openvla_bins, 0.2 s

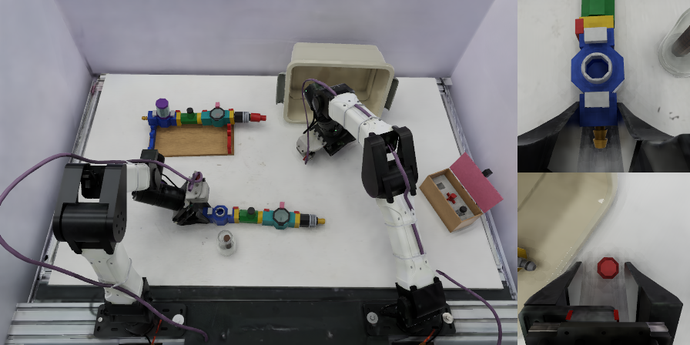R 260 -118 1162, 34 29 90, 53 73 -43, 53. L -135 108 1024, 86 28 43, -2 85 -52, 30. Camera 954, 1 -52 -85

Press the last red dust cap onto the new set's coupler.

128 128 128 128 128 128 143 128 128 128 128 128 128 0
